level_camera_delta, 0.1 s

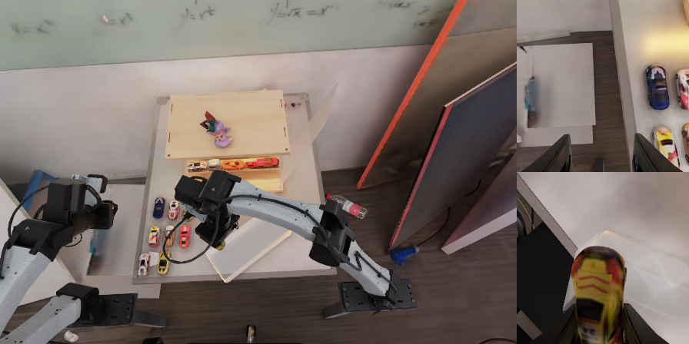R -105 823 235, -14 97 -22, 56 26 79, 28. L -404 794 315, 2 82 57, 100 0 -4, 40. Camera 956, 1 88 47, 100 -1 0

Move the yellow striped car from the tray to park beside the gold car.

R445523488497549504490 L500500500500500500501
